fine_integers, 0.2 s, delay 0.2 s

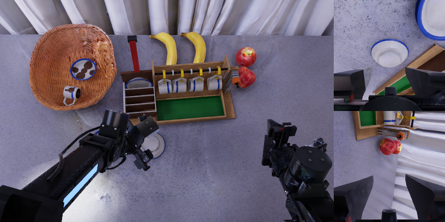R 342 -275 199, 86 -9 -50, 51 3 86, 53. L 371 62 64, 25 -44 -86, 87 50 -1, 64. Camera 156 18 804, 40 -5 -92, -9 -100 1
34199,-27501,19855,15758,15478,8089,5311,37125,6152,6446,13290,23065,-3676,6429

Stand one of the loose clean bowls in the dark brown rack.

34191,-27500,19842,15760,15482,8081,5281,37698,5163,4346,13303,23068,-3687,6450
